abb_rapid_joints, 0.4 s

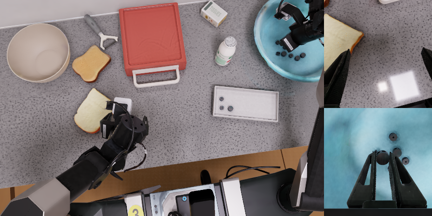R joints -12 136 -120 56 13 -41, 470 -395 75, 23 13 -96, 51 -86 0, 15. L joints -48 92 -47 5 24 -23, 280 126 144, 62 -16 -77, -25 -97 0, 94. Camera 109 54 987, 22 -3 -98, -15 -99 0
T_ROB_R: MoveAbsJ [-12.3,136.5,-120.1,56.1,12.5,-41.2], vmax, fine, tool0;
T_ROB_R: g_MoveTo 15.1;
T_ROB_L: MoveAbsJ [-47.9,92.2,-47.1,4.7,23.5,-23.3], vmax, fine, tool0;
T_ROB_L: g_MoveTo 94.4;

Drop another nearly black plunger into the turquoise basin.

T_ROB_R: MoveAbsJ [-10.9,133.6,-118.9,58.8,12.2,-40.3], vmax, fine, tool0;
T_ROB_R: g_MoveTo 30.1;
T_ROB_L: g_MoveTo 95.0;
